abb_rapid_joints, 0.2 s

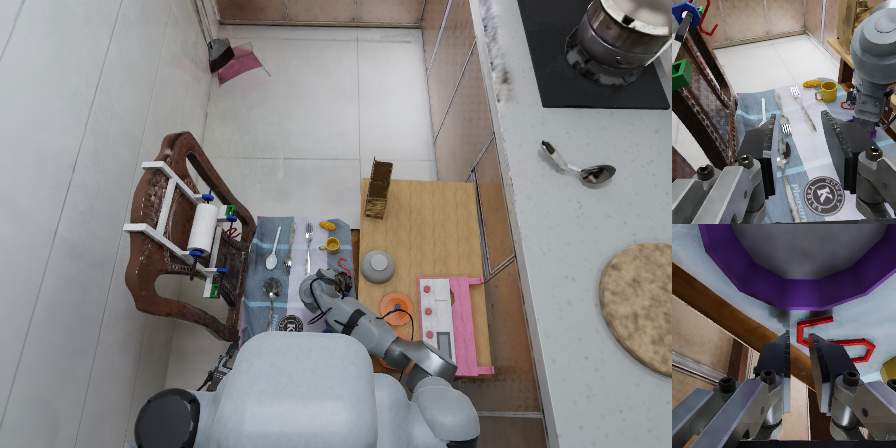R joints -41 81 -29 75 -100 -2 -79, 457 -59 34, 46 -28 -84, 54 84 1, 16. L joints 152 -70 -34 -136 -6 -26 -3, 181 195 329, 91 -19 -37, -21 -98 0, 28. Camera 28 -34 1420, 41 2 -91, 5 -100 1
T_ROB_R: MoveAbsJ [-41.2,81.2,-28.9,75.1,-100.0,-2.4,-79.3], vmax, fine, tool0;
T_ROB_R: g_MoveTo 15.6;
T_ROB_L: MoveAbsJ [152.4,-69.7,-33.7,-135.6,-6.2,-25.9,-2.7], vmax, fine, tool0;
T_ROB_L: g_MoveTo 27.7;

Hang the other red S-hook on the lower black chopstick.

T_ROB_R: MoveAbsJ [-40.4,81.1,-29.9,73.8,-98.8,-3.2,-78.4], vmax, fine, tool0;
T_ROB_R: g_MoveTo 16.7;
T_ROB_L: g_MoveTo 28.1;
